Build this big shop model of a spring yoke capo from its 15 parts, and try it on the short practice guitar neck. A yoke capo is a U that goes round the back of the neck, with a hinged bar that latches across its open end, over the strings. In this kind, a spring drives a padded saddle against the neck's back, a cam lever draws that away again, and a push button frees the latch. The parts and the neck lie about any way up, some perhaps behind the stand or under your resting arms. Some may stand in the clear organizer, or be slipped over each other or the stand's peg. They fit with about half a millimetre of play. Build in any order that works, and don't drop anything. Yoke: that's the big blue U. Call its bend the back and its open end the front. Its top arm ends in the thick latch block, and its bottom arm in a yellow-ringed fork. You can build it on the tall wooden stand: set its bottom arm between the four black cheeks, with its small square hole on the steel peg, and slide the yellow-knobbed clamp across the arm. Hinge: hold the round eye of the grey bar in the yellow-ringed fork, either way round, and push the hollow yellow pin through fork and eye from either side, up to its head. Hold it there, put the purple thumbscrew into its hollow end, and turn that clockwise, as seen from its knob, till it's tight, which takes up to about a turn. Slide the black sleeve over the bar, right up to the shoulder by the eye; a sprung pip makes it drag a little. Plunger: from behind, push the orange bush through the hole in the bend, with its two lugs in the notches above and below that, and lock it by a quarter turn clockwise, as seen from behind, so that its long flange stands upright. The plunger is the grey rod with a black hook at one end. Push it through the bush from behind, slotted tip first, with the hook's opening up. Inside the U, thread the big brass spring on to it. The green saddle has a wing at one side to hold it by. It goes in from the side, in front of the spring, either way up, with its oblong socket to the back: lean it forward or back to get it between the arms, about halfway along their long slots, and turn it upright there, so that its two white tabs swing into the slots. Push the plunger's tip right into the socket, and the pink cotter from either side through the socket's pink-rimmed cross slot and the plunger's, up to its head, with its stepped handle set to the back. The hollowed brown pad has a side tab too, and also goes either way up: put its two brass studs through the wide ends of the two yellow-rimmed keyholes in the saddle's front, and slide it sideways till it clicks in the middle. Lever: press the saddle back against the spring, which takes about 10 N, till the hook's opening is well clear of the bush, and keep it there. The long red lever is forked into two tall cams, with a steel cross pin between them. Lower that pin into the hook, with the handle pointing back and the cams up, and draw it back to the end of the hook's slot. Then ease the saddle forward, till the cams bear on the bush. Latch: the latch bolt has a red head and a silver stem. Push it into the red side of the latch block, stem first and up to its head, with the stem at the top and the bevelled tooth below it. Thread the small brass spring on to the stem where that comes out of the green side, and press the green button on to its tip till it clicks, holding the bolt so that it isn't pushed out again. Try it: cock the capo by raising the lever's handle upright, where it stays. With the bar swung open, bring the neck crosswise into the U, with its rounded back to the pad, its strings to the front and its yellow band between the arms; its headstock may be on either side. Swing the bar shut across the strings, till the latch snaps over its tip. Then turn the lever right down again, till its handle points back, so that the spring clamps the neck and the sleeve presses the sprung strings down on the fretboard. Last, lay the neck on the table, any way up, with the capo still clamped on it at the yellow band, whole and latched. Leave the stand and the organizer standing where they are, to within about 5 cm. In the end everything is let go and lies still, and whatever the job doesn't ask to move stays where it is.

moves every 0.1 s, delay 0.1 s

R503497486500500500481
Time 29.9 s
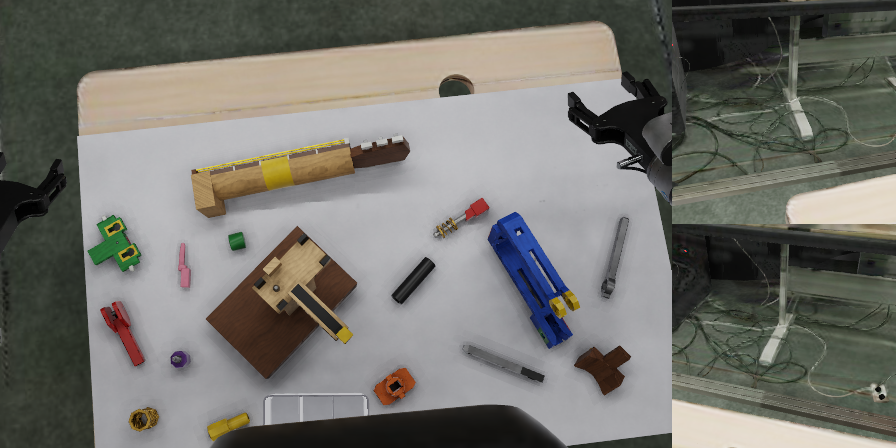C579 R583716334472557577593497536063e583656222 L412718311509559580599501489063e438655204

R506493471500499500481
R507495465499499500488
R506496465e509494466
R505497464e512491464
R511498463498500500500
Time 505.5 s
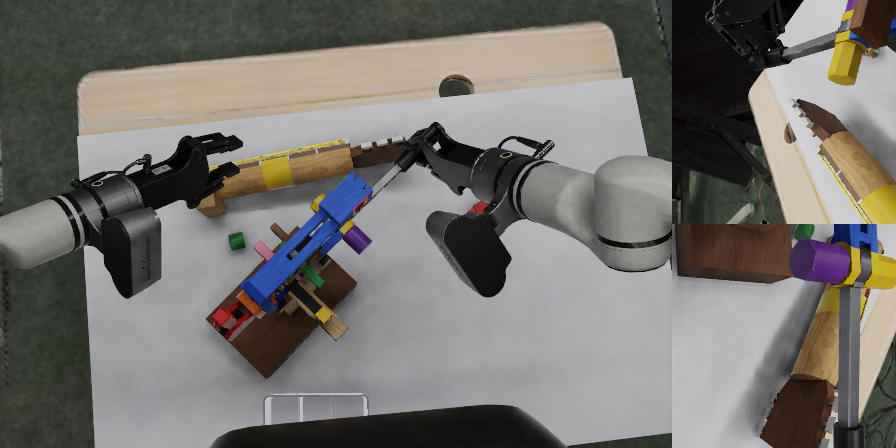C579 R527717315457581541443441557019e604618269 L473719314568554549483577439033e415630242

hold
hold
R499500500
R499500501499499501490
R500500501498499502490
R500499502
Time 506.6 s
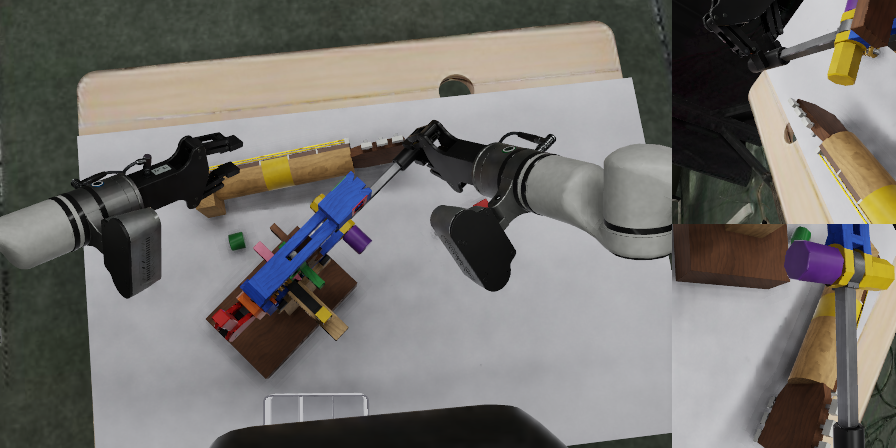C579 R527717315455580538444441558019e604617269 L473719314568554549483577439033e415630242

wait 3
R500500499
R498500497
R496499496
R494499495
R494499495
R493499493e503507494
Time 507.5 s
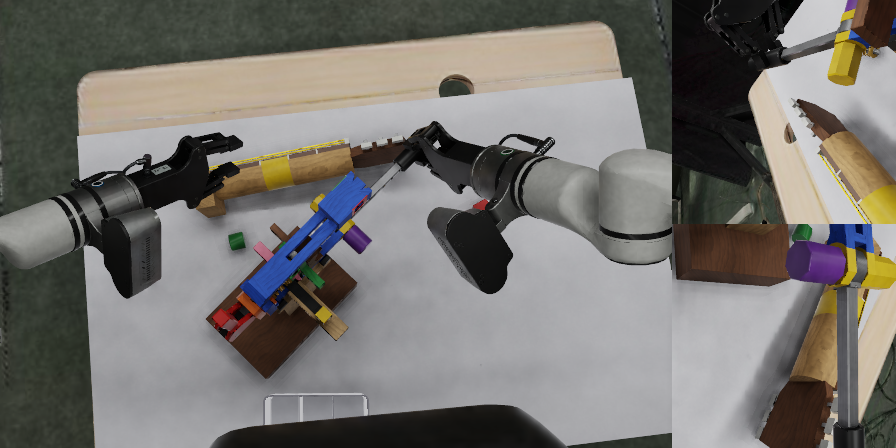C579 R527717315456581540444441558019e604618269 L473719314568554549483577439033e415630242

R491499492e503508493
R491500490498499502490
R490499489498498502490
R500500500500500500490
hold
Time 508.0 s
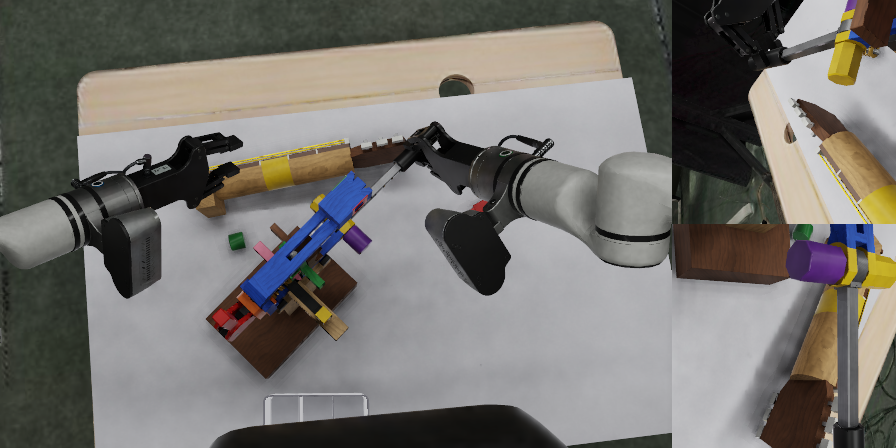C579 R527717315457581540444441558019e605620267 L473719314568554549483577439033e415630242

hold
hold
hold
R499500501499499502490
R499501502499498502490
R500500502499498502490
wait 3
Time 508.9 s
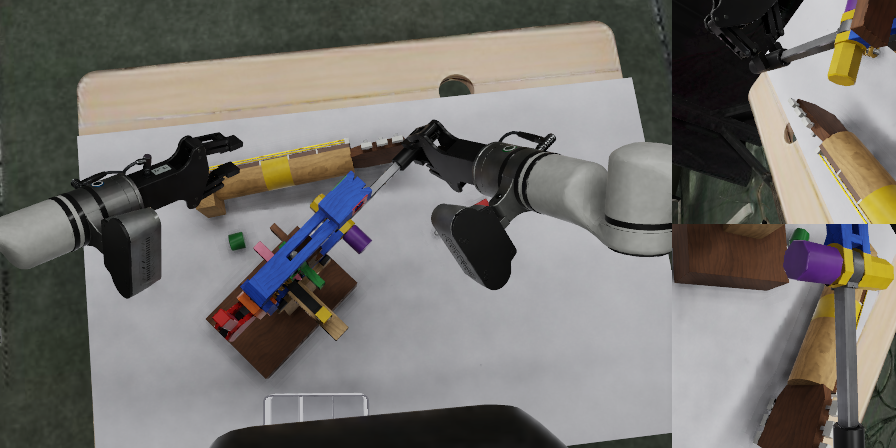C579 R527717315454580538444440558019e605618268 L473719314568554549483577439033e415630242

hold
R501500501499499498490
R500500501498498497490
R499499502
hold
hold
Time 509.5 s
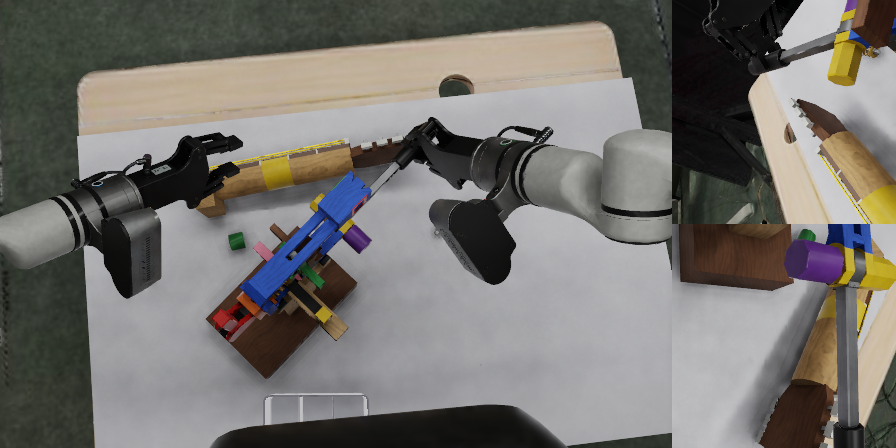C579 R526717316455582536442443558019e603615271 L473719314568554549483577439033e415630242

hold
R499500498
R498500497
R496500495
R494500494
R494500494
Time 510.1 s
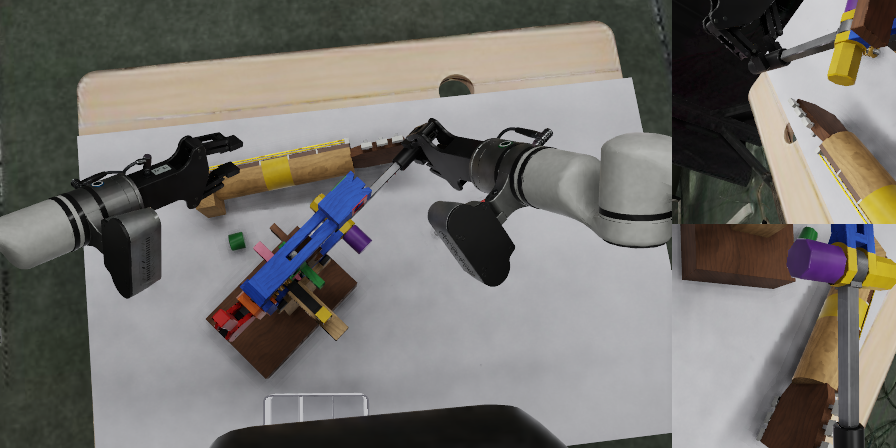C579 R527717315456582536441443558019e603616271 L473719314568554549483577439033e415630242

R493499493e503509494
R491499491e503511493
R491500490
R489499490
R500500500500500500490
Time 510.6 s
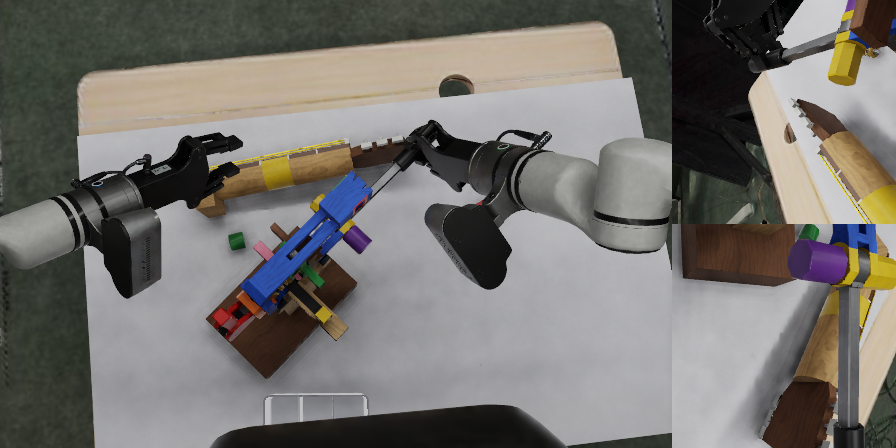C579 R527717315458582537441443558019e604618269 L473719314568554549483577439033e415630242

hold
hold
hold
hold
R500500501499499501490
R501500503499499502490
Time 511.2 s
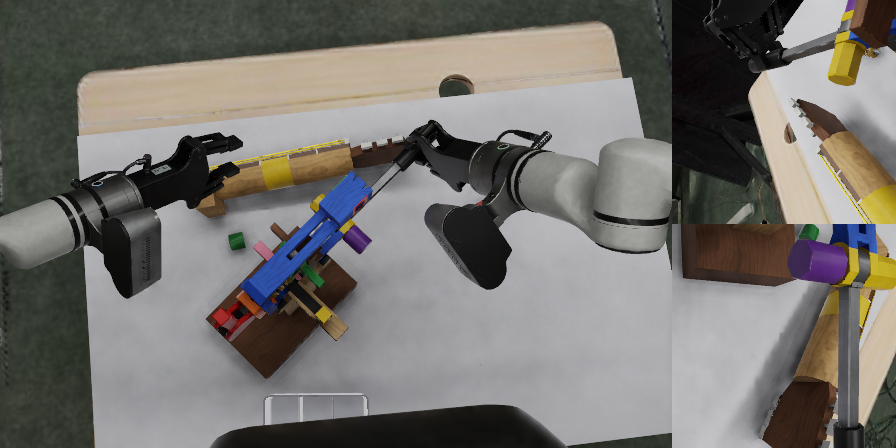C579 R527717315457582537441443558019e604618269 L473719314568554549483577439033e415630242

R501500504
R501500503
R501500502
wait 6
R502500501494499494490
R503500501488498488490
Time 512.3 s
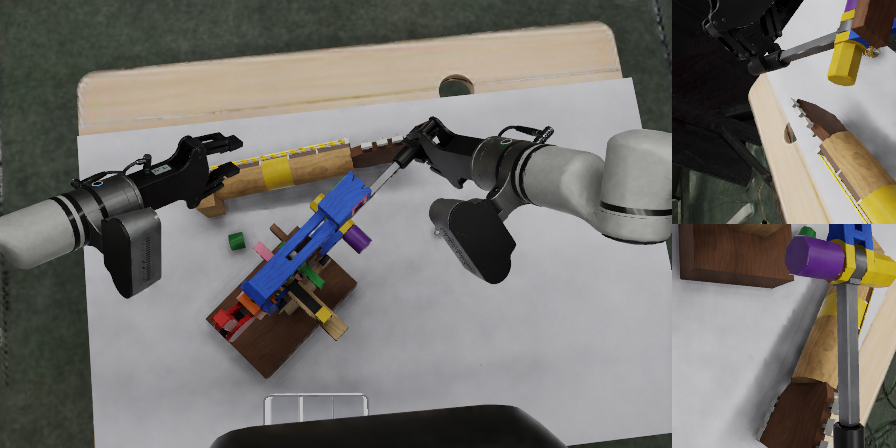C579 R528719315457584534440446559018e601615271 L473719314568554549483577439033e415630242

R497492508488499487490
R495492509489500487490e459481517
R496498500486501487490
R498501495485501487490
R495500493488501490490
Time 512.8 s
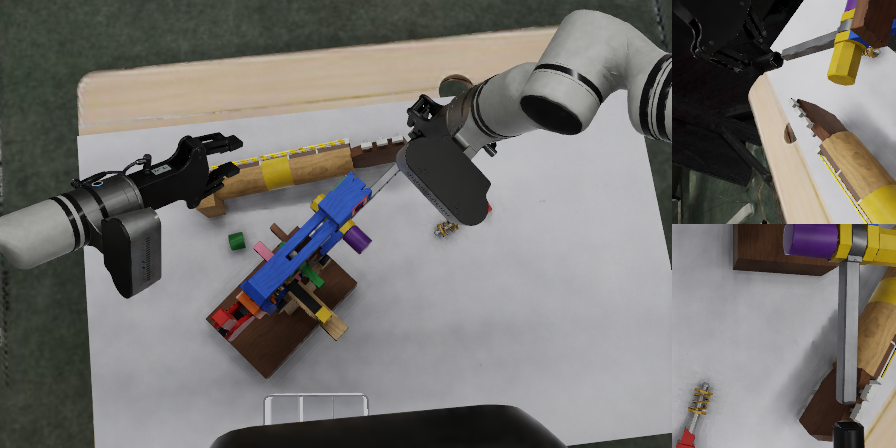C579 R529717318480597513428476565018e581603283 L473719314568554549483577439033e415630242

R493500490491500493490e476518499
R494501491494499495490e484518497
R500503493497500496490
R500502496
hold
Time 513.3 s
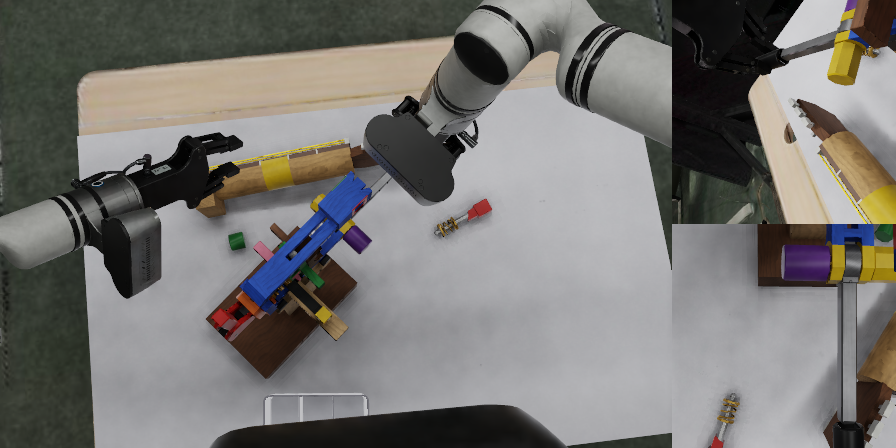C579 R527717316490600502427492567018e571608283 L473719314568554549483577439033e415630242

hold
hold
R500500498
R499500497499501499490
R498499496498501498490
R497499495
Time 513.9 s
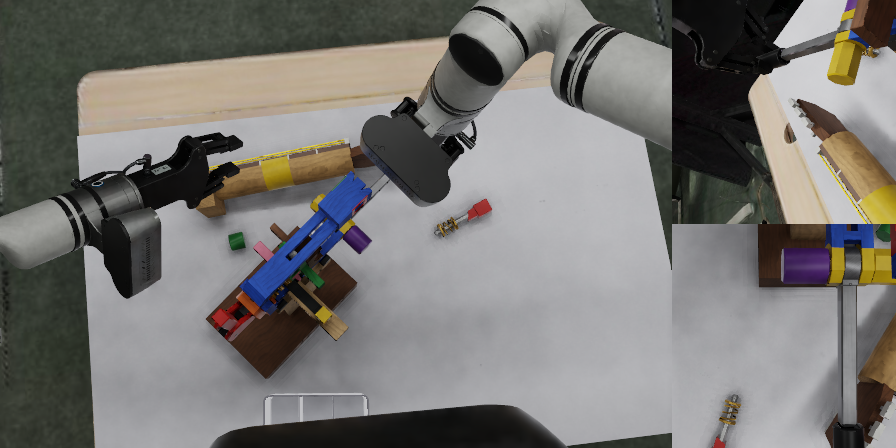C579 R527717315492600501427493568018e570608283 L473719314568554549483577439033e415630242

R495500494e500507498
R496500495e501507498
R498501495
R498500496
R496500496
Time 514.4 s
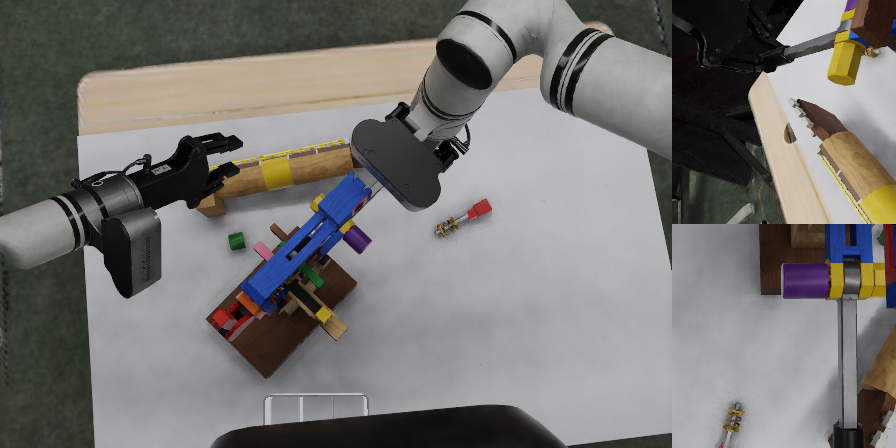C579 R526717313493600501427494569018e569609283 L473719314568554549483577439033e415630242

R496500496
R497500497
R498500498
R498500498
R498500498
R498500498
R498500498
R498500498
R499500499
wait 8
R496500496
R494500493
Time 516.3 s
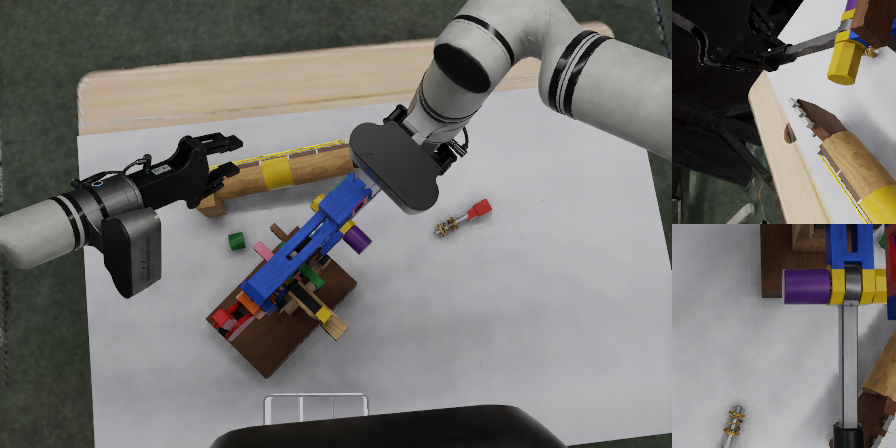C579 R525717313493600501428494569018e569609283 L473719314568554549483577439033e415630242

R492499492500499499490
R490499490
R489500489
R496500495
R496499495e500505499
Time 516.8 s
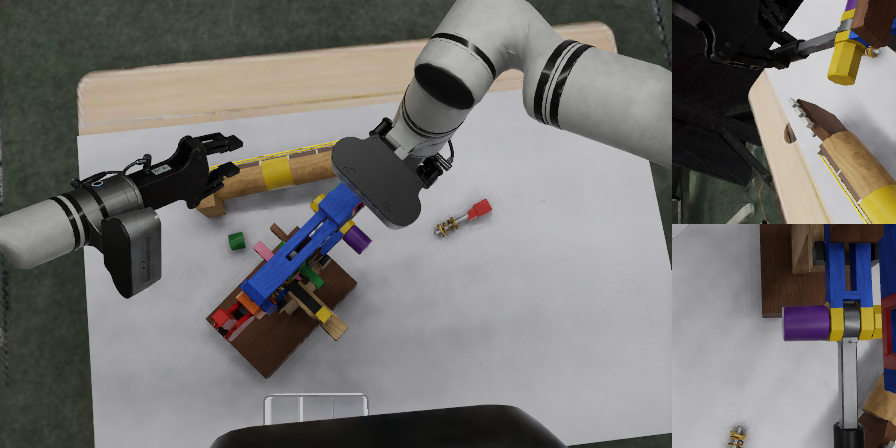C579 R521717308493600500428495569018e567609283 L473719314568554549483577439033e415630242

R494499494501500499490e499505499
R493501491
R490500489
R487500487
R485500485
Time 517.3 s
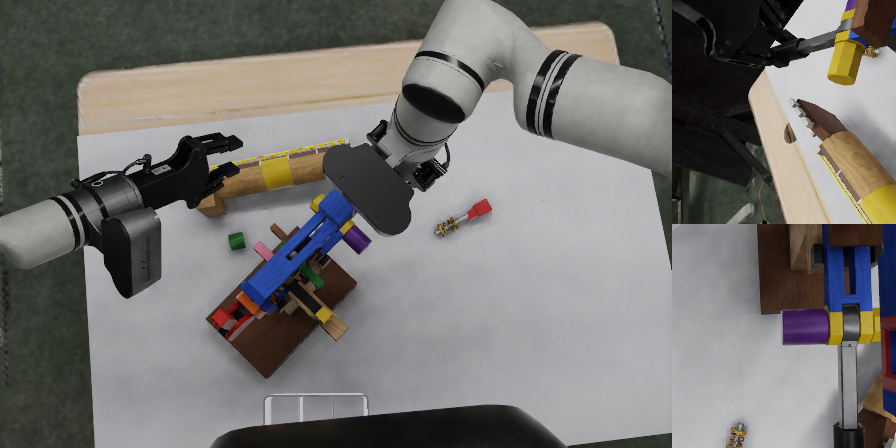C579 R521716308496600503428495570018e567609283 L473719314568554549483577439033e415630242

R483500482499498501490
R482500481
R486500486
R489500488e497505498
R489500488e497505498
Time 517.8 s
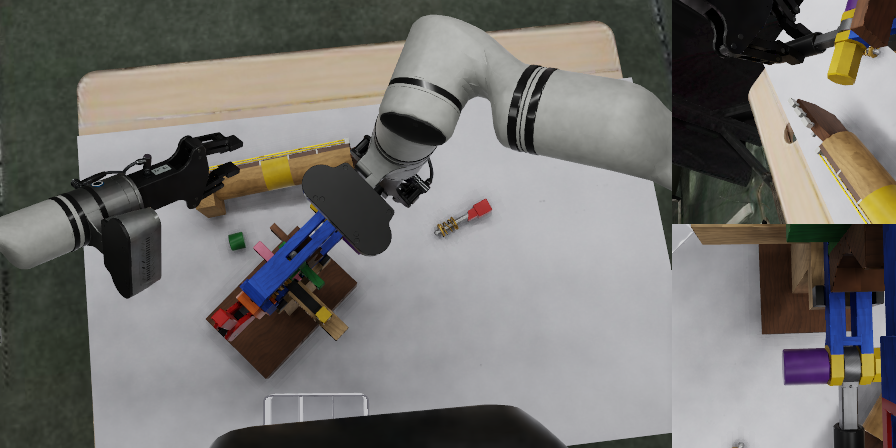C579 R516716303496600503428495569018e564609283 L473719314568554549483577439033e415630242

R489500487
R490500490
R492500491
R492500491
R492500491
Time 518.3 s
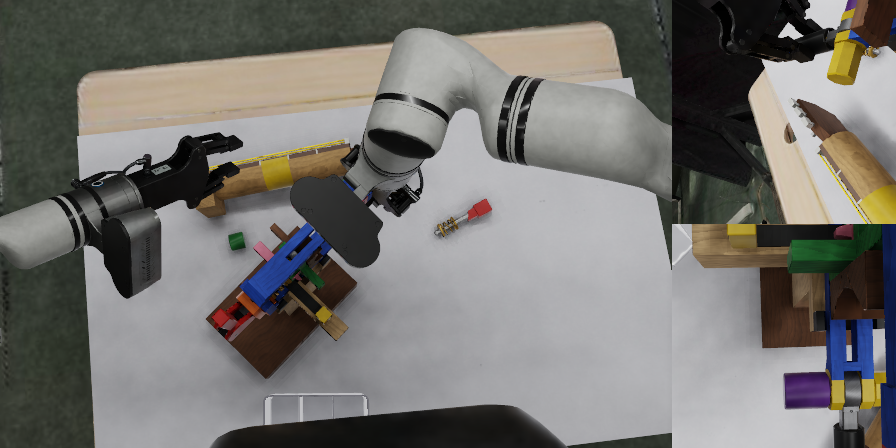C579 R514716301496600503428495569018e563610283 L473719314568554549483577439033e415630242

R492500491
R492500491
R492500491
R492500491
R492500491
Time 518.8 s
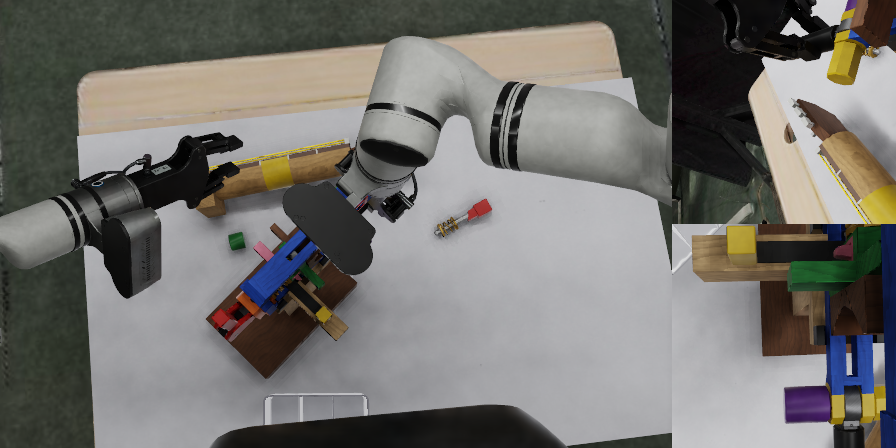C579 R513715299496600503428495569018e562610283 L473719314568554549483577439033e415630242

R493501492
R493501492
R493501492
R493501492
R493501492
R493501492
R493501492
R493501492
R496500496500499501514
R499500499500500500510
R499489498500500500507
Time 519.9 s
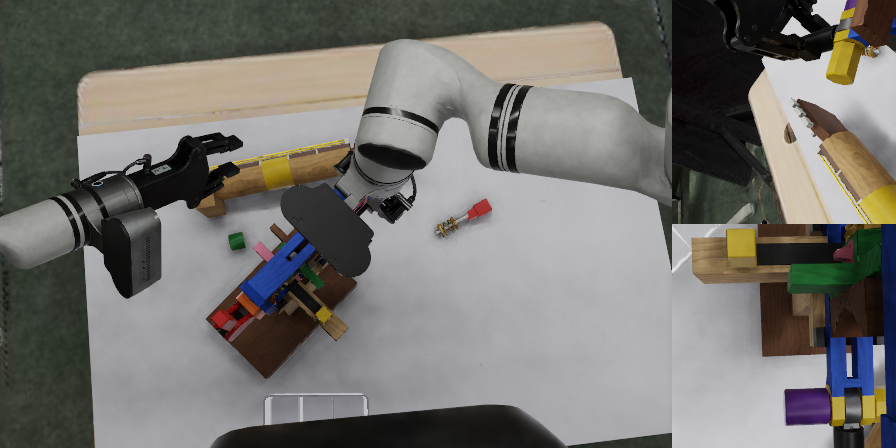C579 R512715299496600504428495569023e562609283 L473719314568554549483577439033e415630242

R499479497
R505478500
R511483503500502500500
R524496506501504498500
R534506510502505497500
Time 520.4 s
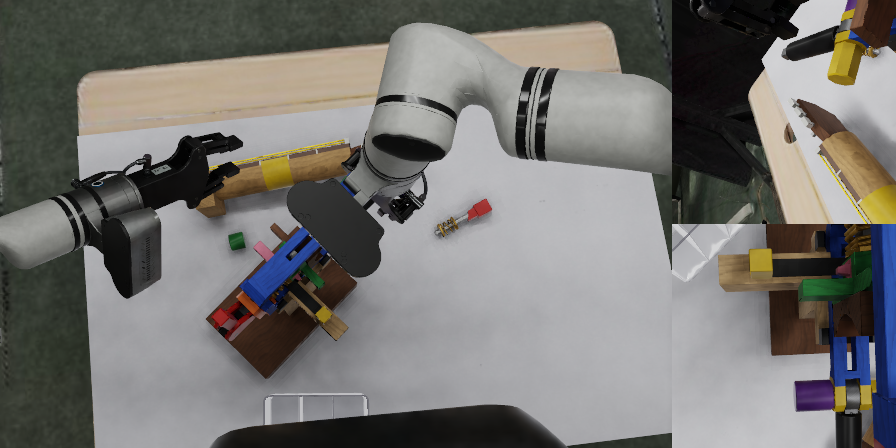C579 R515708298497600503429496570027e566605284 L473719314568554549483577439033e415630242

R534509510502505497500e523507498
R531510511502505498500e521510497
R534514510502505497500
R535516511502505497500
R532517510502506497500
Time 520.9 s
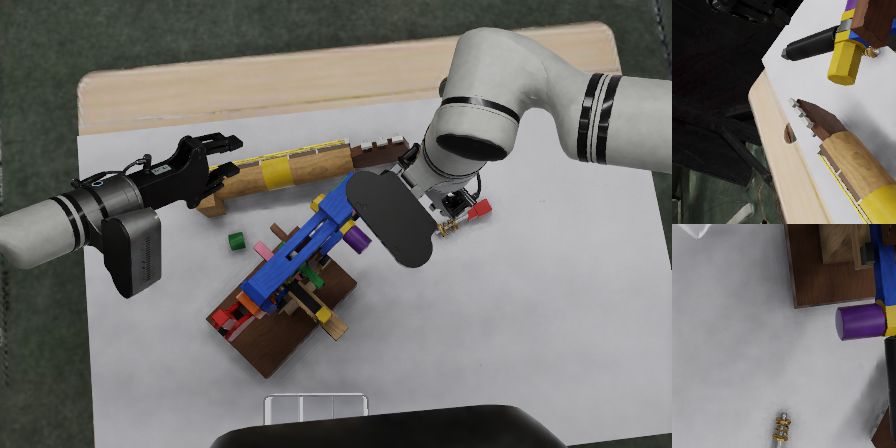C579 R531713301501600504435498576027e576608283 L473719314568554549483577439033e415630242

R532519510502506496500
R532519510502505497500
R530521509502505497500e513518492
R530523510502506496500e510521491
R527523506502506496500
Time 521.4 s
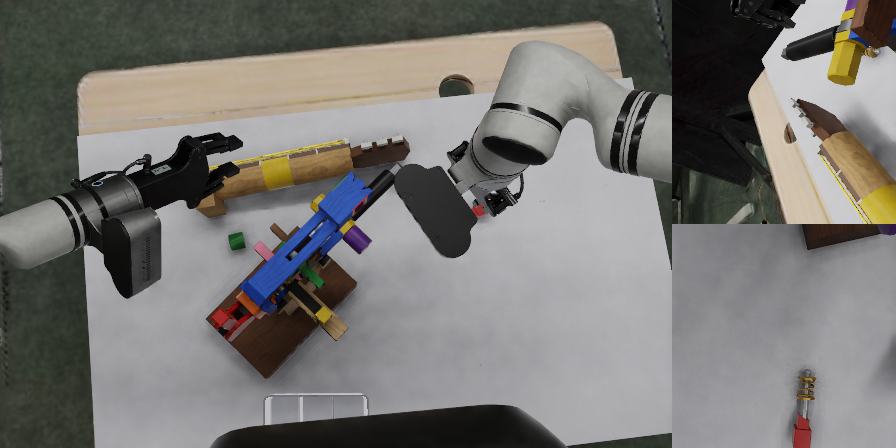C579 R546723304506600506443499582027e583614280 L473719314568554549483577439033e415630242

R516514504501503498500
R512512504501502498500
R512514506502503498500
R512514504501502498500
R509510504501502499500
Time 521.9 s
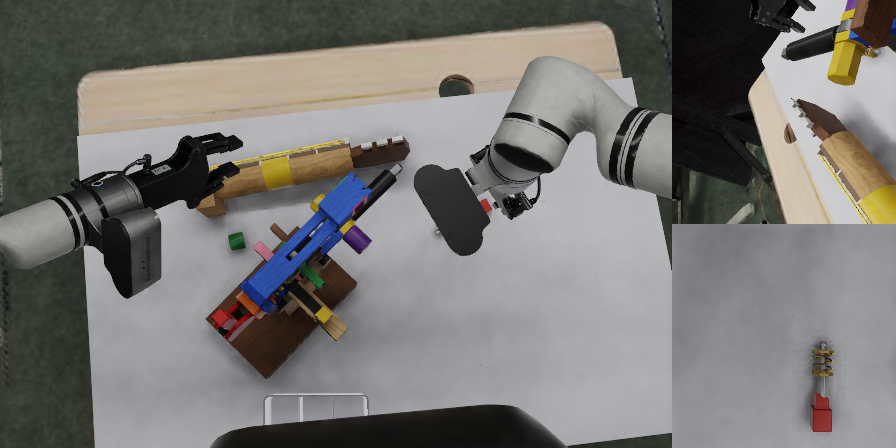C579 R553732305510599506448500586027e584619278 L473719314568554549483577439033e415630242

R508508504
R508507504501501498500e500510495
R508506504e499510495
R506506502501501498500
R507505503
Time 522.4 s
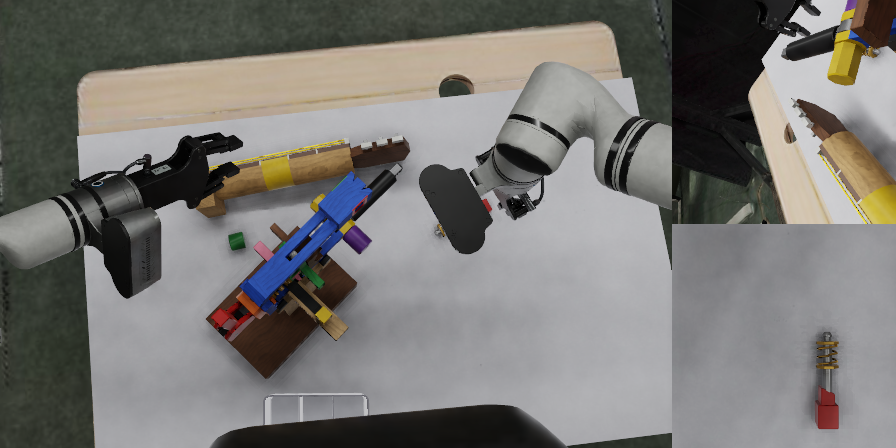C579 R556735306511599506451500587027e583623276 L473719314568554549483577439033e415630242

R507505503
R507504504
R505502503
R503501503
R503500503
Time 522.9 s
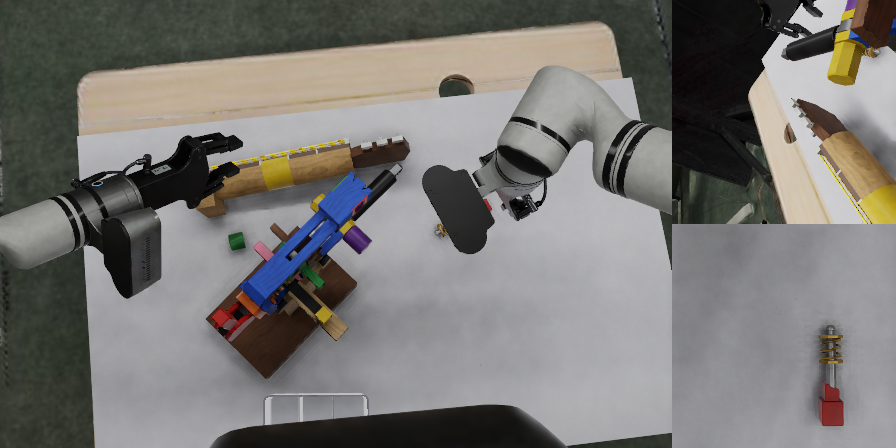C579 R557737306511599506451500587027e583624275 L473719314568554549483577439033e415630242

R504500503
R504500503
R504500503
R503500503
R503499503
R502499503
R503500503
R503500503
R502499502
